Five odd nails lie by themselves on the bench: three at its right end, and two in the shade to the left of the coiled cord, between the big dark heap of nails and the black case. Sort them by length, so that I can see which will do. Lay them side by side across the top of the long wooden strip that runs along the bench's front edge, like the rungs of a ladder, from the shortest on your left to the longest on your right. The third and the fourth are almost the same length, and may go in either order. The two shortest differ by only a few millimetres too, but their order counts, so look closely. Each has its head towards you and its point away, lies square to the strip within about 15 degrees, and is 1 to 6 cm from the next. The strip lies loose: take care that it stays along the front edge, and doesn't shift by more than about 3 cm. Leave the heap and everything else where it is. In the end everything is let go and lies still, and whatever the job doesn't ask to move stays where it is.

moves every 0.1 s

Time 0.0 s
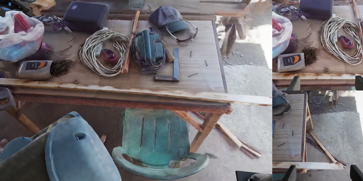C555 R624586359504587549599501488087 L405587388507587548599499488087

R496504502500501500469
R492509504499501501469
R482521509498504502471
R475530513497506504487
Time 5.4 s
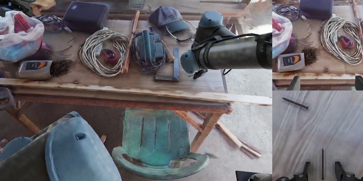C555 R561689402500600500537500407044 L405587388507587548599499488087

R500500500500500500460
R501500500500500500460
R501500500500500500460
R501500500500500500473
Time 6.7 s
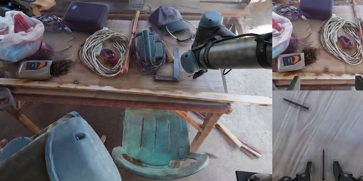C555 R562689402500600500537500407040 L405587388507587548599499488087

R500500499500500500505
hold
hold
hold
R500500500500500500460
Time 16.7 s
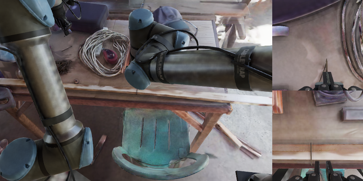C555 R498668378500600500599500489014 L397669467500600500583500444002

R547491505500499500500 L527487431500493500498
R551494507 L527493431500493500498
R555498510500498500500 L527498429500492500498
R554500511500498500500 L527500428500491500498
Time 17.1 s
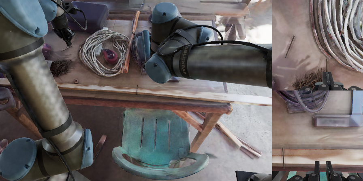C555 R519665380500600500600500491014 L408665438500600500589500454002

R554503514500497500500 L527501428500491500498
R553504516 L528501428500491500498
R551506519500498500500 L532501432500491500498
R551506520500498500500 L537501434500490500498
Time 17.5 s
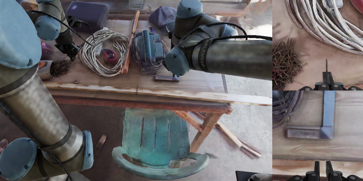C555 R538667386500600500600500493014 L419665412500600500593500464002

R550508522500497500500 L548503442500490500498
R550508523 L555504448500491500498
R549510524500498500500 L564505460500492500498
R549511524499498499500 L568505468500491500498
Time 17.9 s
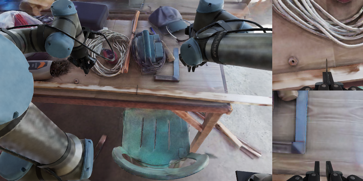C555 R556669394500600500600500496014 L439666394500600500597500476002

R548511525 L572506475500492500498
R547510525500498500500 L573507477499492500498
R542509521 L571508478499494500498
R538508519 L570507479500494500498
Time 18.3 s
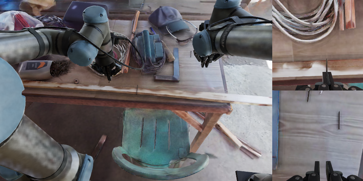C555 R573672403500600500600500498014 L466668385500600500599500485002

R529507515 L559506482500496500498
R524506513 L550505486500497500498
R515504508 L533503491
R511503506500499500500 L522503493
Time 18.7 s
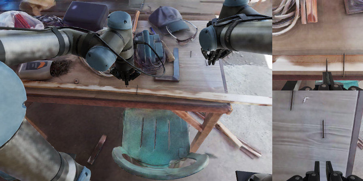C555 R581674406500600500600500498014 L482670380500600500599500488002

R505502502 L509502498
R503502501 L503502499
hold
hold
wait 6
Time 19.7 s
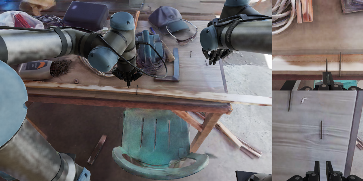C555 R582674407500600500600500499014 L484670379500600500599500488002

R500502506499500500530 L500503500
R499504512500500500530 L500505500
R499508523500500500528 L500511499
R499511530500500500516 L500515499
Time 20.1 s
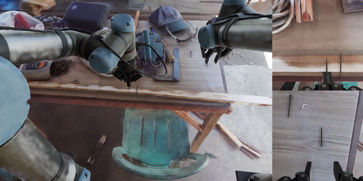C555 R582676412500600500600500499041 L484672379500600500599500488002

R499516530 L500517499
R499519525 L501515499
R499520516 L501513499
R500519512 L501511499
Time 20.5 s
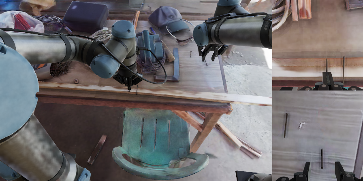C555 R582682420500600499600500499043 L484677379500600500599500488002

R499516505 L500509500
R499514503 L500508500
R499509501 L500505500
R500507500 L500503500
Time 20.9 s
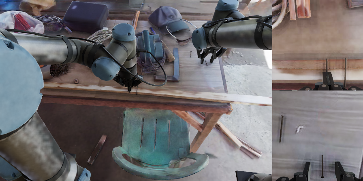C555 R582688422500600500600500499043 L484680379500600500599500488002

R500503500
hold
hold
hold
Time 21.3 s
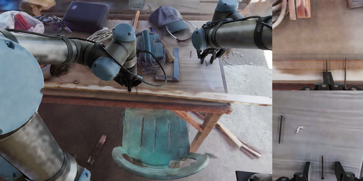C555 R582689422500600500600500499043 L484680379500600500599500488002

R499500501500500500460 L500500500500500500514
R499500501500500500460 L500500500500500500512
R500499501500500500460 L500500500500500500512
R500499500500500500473
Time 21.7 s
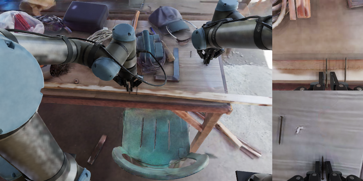C555 R582689422500600500600500499012 L484680379500600500599500488014

R500497500500500500488
R500497501
R500497500
R500497501
R499498501
R499498501
R499498501
hold
hold
R499498501
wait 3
R500495500 L500496500
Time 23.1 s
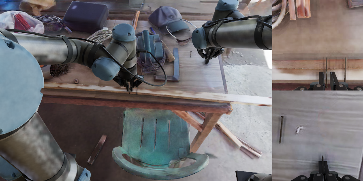C555 R582688422500600500600500499001 L484680379500600500599500488014

R500492500 L500493500
R500481500 L500484500
R500473500 L501477501
R500472500 L501477501
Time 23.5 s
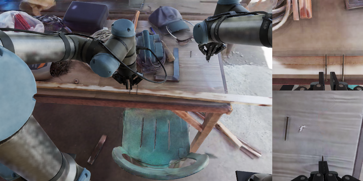C555 R582680422500600500600500499001 L484675378500600500599500488014

R500479500 L501482501
R500490500 L501491501
R500496500 L501495501
hold
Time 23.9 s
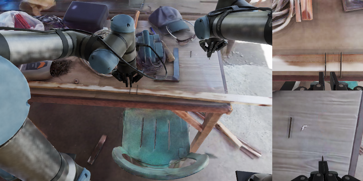C555 R582677422500600500600500499001 L484672379500600500599500488014

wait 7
R497496498 L496497500
R494491495 L492495501
R485482487 L480490505500503500500
R478476480 L470488508500505500500
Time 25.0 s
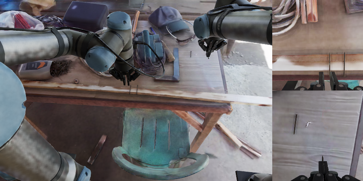C555 R579672419500600500600500499001 L480669380500600500599500486014

R463475469500501500498 L457487519500508500500
R454478461500502500498 L451490527500509500500
R446486455 L447494537499512500500
R446492454500502500498 L447496542500513500500
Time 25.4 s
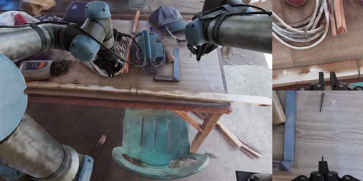C555 R561665405500600500600500497001 L463665391500600500597500474014

R444498454 L447499545500515500500
R442499455500503500498 L447501545500516500500
R439500460 L448501545500517500500
R436501464500503500498 L448501546500517500500
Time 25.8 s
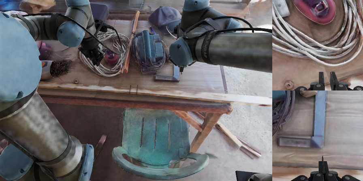C555 R539665390500600500600500494001 L444665408500600500589500455014

R433502473 L448501545500517500500
R431504478500503500498 L448502545500517501500
R428505488 L447503544499516501500
R427505492500502500498 L447504544499516500500
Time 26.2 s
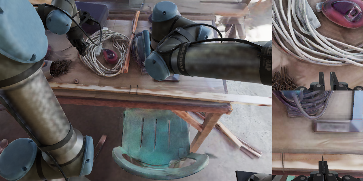C555 R513666383500600500600500492001 L425665425500600500577500437014

R427505497500502500498 L446505543499515500500
R428506497 L447507542500515500500
R429507498 L448507539500512500500
R431506498500501500498 L451508537500511500500
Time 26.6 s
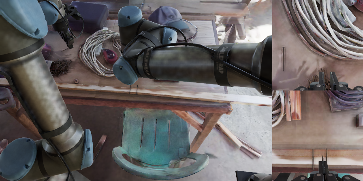C555 R487668382500600500599500490001 L406667441500600500565500424014

R442505498 L460507530500508500500
R452505498 L467507525500506500500
R469504499 L478504515499503500500
R478503500 L484504510
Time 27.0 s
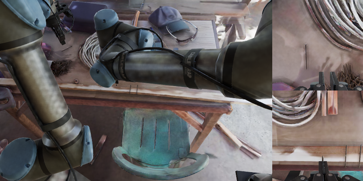C555 R470670382500600500599500489001 L395669450500600500560500420014

R491501500 L493502504
R496501500 L496502502
hold
L500502499
L500502499
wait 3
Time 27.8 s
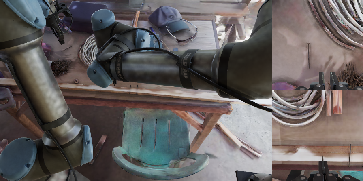C555 R469670382500600500599500489001 L394669450500600500559500420014

R500503501 L498506504500501500530
R500505501 L497509508500501500530
R500511501 L495518517500500500528
R500515501 L493523522500499500515
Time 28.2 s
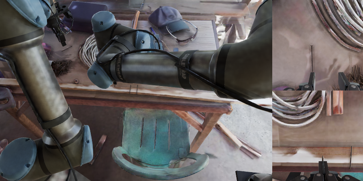C555 R469672382500600500599500489001 L393673454500600500559500419042

R500517501 L494528521
R500515501 L495527517
R500513501 L497525511
R500512501 L498523508
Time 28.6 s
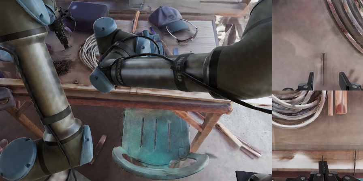C555 R469678382500600500599500489001 L391683460500600500559500419043

R500509501 L499518503
R500507500 L500515502
R500505500 L500510500
R500504500 L500507500
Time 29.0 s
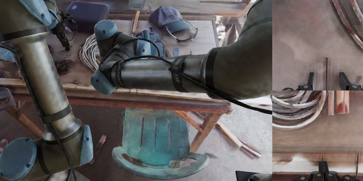C555 R469680383500600500599500489001 L391688461500600500559500419043

L500503500
hold
hold
hold
hold
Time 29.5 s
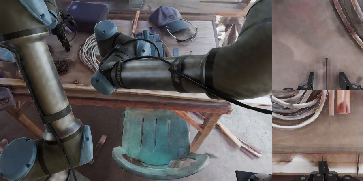C555 R469680383500600500599500489001 L391689461500600500559500420043

R500500500500501500514 L500500500500500500460
R500499500500501500512 L500500500500500500460
R500499500500500500512 L500500500500500500460
L500500500500500500475
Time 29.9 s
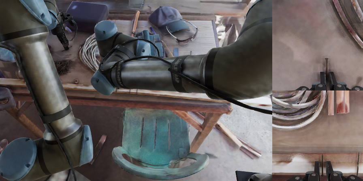C555 R469680383500600500599500488014 L391689461500600500559500420009

L500500500500500500490
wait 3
R499496500 L500496500
R499492500 L500492500
R499483500 L500480500
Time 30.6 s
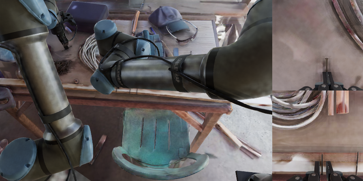C555 R469679382500600500599500489014 L391687460500600499559499420002

R499476500 L500470501
R499477500 L500470501
R499483500 L500477501
R500491500 L500488501
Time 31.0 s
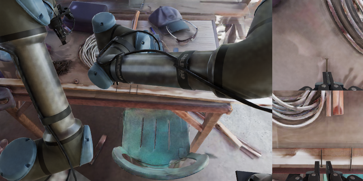C555 R469672382500600500599500489014 L391679461500600499559499420002

R499495500 L500493501
L500498500
L500498500
L500498500
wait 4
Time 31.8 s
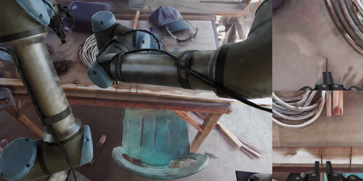C555 R469671382500600500599500489014 L391678461500600499559500420002

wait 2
R505497500500499500500 L502496497500501500498
R509495500500497500500 L503492495500503500498
R523490499500491499500 L508483485500507500498
R532488498500487499500 L512477478500510500498
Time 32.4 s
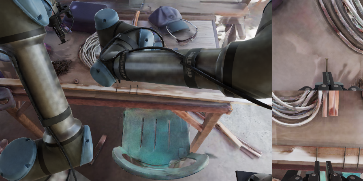C555 R473669382500600500600500496014 L393674457500600500555500417002

R548488499500478500500 L520475462500516500498
R556490500500473500500 L525477453500521500498
R567494502500463500500 L531484442500527500498
R571496502500459500500 L533489439500530500498
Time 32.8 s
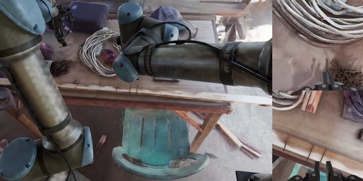C555 R491665382500600500596500526014 L400666442500600500534500406002

R573499504500454500500 L534496436500534500498
R570500504500453500500 L534498436500536499498
R565502510500452500500 L536500438500538499498
R563503514500453500500 L538500439500539500498
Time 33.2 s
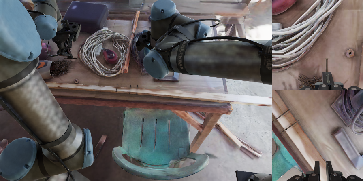C555 R520665384500600500558500581014 L414665415500600499484500401002

R557504524500453500500 L545501445501540500498
R553504530500453500500 L550501449500541500498
R545506541500452500500 L559502460500541500498
R539507547500452500500 L563503466500541500498
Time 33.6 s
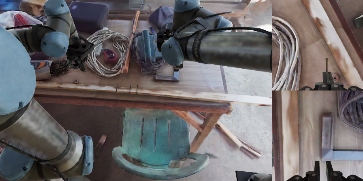C555 R539666395500600500501500600014 L433666397500600500436500423002

R533509553500452499500 L568505475500540500498
R530509555500453499500 L569505479500540500498
R529509558500453499500 L570505483500538500498
R530509560499453500500 L570504484500536500498
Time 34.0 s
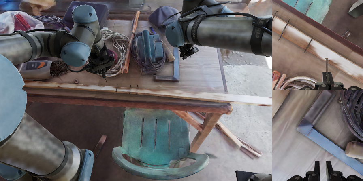C555 R550668416500600500443500582014 L459668389500600500407500463002

R531510563499454500500 L571505485500533500498
R531511564499455500500 L571505484500531500498
R529511559500462500500 L567505485500526500498
R527510554500468500500 L563504486500522500498
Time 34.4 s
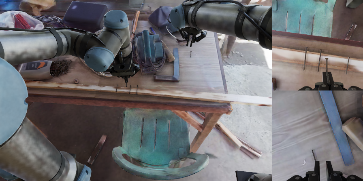C555 R561671439500600500409500541014 L484669382500600500400500500002

R522509544500478500500 L552504489500514500498
R519508538500482500500 L544503490500510500498
R513506524499489500500 L529502494500504500498
R509505516499493500500 L520502496
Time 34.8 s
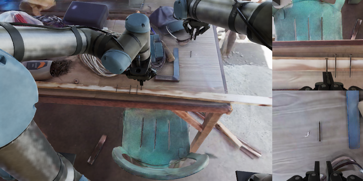C555 R567673451500600500402500521014 L498670379500600500401500512002

R504504507 L509501499
R502503503 L504501500
R501502500
R501502499
R501502500
R501502500
R501502500
R501503499
R501503499
R500502499
R500502500
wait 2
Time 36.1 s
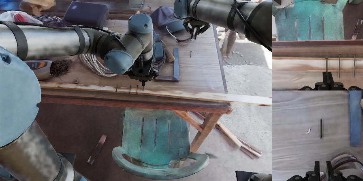C555 R568673453500600500402500519014 L500670378500600500401500512002

R499504494500500500530 L500502500
R499506488500500500530 L500505499
R496510476500500500528 L500511499
R495511470500500500516 L500516498
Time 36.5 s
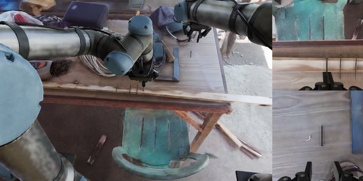C555 R567676447500600500402500519041 L500673379500600501401500512002

R494516469 L500517498
R496519475 L500516498
R497521483 L499513498
R498520489 L500512499
